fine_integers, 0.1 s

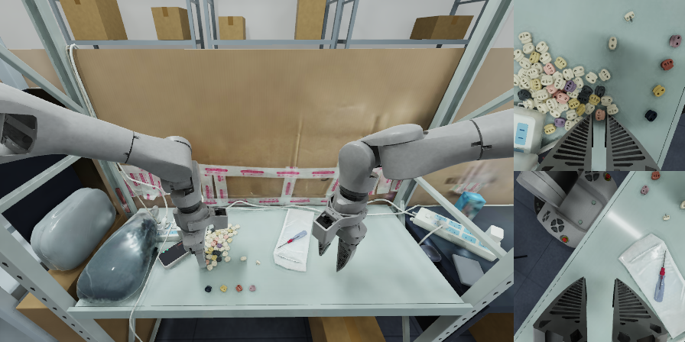R 406 -187 97, 0 0 -100, 83 56 0, 50. L 457 200 16, 0 0 -100, -97 -26 0, 22. Base. Camera 50 26 629, 84 0 -55, -1 -100 0
40619,-18678,9687,-14719,-27726,4,4995,45698,19960,1574,-24912,19115,-5,2180,0,0,0

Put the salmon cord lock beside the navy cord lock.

40624,-18662,9683,-14749,-27717,-2,5040,45656,19922,1578,-24924,19101,-18,2130,-5,0,-2
